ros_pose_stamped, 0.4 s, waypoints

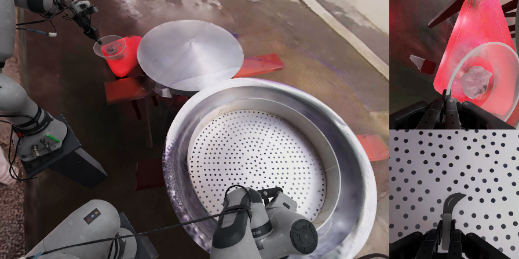R 463 -535 65, 14 22 -97, 86 -52 1, 17. L 467 719 74, 16 -39 -91, 33 -84 42, 3. Camera 227 -464 902, 31 37 -88, 77 -64 0
right_pose: {position: {x: 0.4635, y: -0.5348, z: 0.0650}, orientation: {x: -0.864, y: -0.487, z: -0.113, w: 0.061}}
right_gripper: {position: 0.0168}
left_pose: {position: {x: 0.4675, y: 0.7191, z: 0.0742}, orientation: {x: 0.959, y: 0.181, z: 0.042, w: 0.213}}
left_gripper: {position: 0.0033}

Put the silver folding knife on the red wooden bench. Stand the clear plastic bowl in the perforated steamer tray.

right_pose: {position: {x: 0.4605, y: -0.5080, z: 0.1498}, orientation: {x: -0.868, y: -0.480, z: -0.112, w: 0.063}}
right_gripper: {position: 0.0000}
left_pose: {position: {x: 0.4628, y: 0.7239, z: 0.1377}, orientation: {x: 0.959, y: 0.181, z: 0.042, w: 0.212}}
left_gripper: {position: 0.0005}
